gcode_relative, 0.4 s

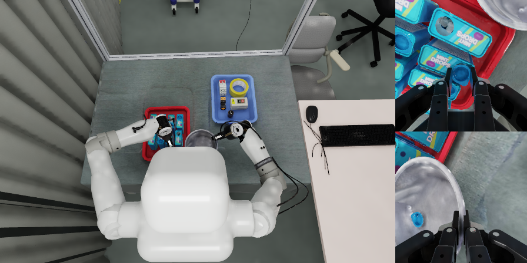R 401 -119 94, 7 57 -82, 48 -74 -48, 8. L 382 115 114, 1 -2 -100, -91 -42 0, 28. Camera -16 -39 1252, 36 1 -93, -1 -100 -1

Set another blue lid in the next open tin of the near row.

T1 G91 G1 X0.0 Y0.0 Z0.0 A0.0 B0.0 C0.0 S0.0
T2 G91 G1 X2.8 Y-2.2 Z-4.1 A-0.2 B-0.1 C0.1 S23.4
